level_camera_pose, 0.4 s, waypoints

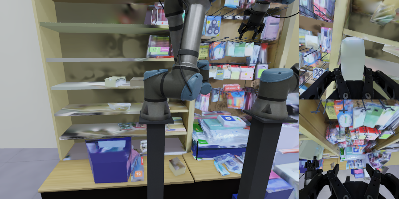R 663 -138 1100, -2 88 48, 100 0 2, 88. L 295 111 1164, -10 -15 98, -97 23 -6, 63. Camera 887, 0 25 97, 100 0 0
R666465525498588548600500502088 L574528541490485598403523494063

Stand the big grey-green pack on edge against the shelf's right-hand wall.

L576529555493485599401508494024
